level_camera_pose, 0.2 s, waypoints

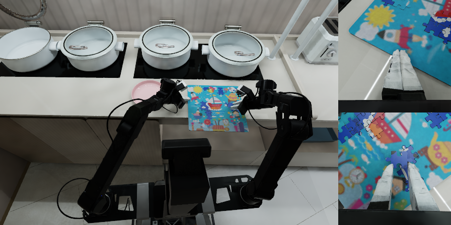R 335 759 539, -52 74 43, 63 -1 78, 24. L 109 794 610, 77 50 40, 46 1 -89, 0. Camera 809, 0 84 55, 100 0 0
R584690385448574543563499578024 L527699402577550540546501411000

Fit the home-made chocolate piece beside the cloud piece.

R568691383438574526539500592019
